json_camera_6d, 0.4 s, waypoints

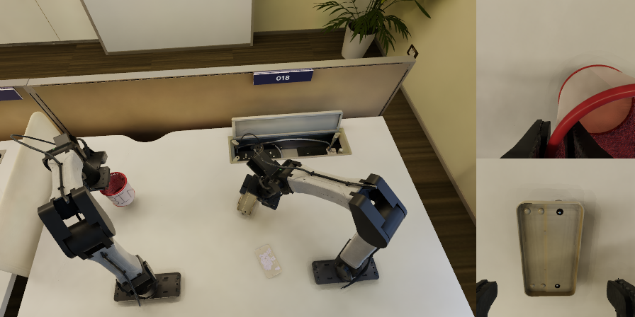R 54 132 968, -34 39 86, 87 48 13, 73. L -454 94 949, 0 41 91, 100 -9 4, 9. Camera 969, -1 -53 -84
{"right": {"position": [0.054, 0.132, 0.968], "rotation": [0.360, -0.788, 0.500, 0.870, 0.477, 0.125], "gripper": 0.073}, "left": {"position": [-0.454, 0.094, 0.949], "rotation": [-0.099, -0.909, 0.406, 0.995, -0.089, 0.042], "gripper": 0.009}}

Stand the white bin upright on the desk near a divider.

{"right": {"position": [0.055, 0.132, 0.968], "rotation": [0.360, -0.788, 0.500, 0.870, 0.477, 0.125], "gripper": 0.072}, "left": {"position": [-0.497, 0.086, 0.967], "rotation": [-0.064, -0.933, 0.355, 0.998, -0.055, 0.034], "gripper": 0.000}}
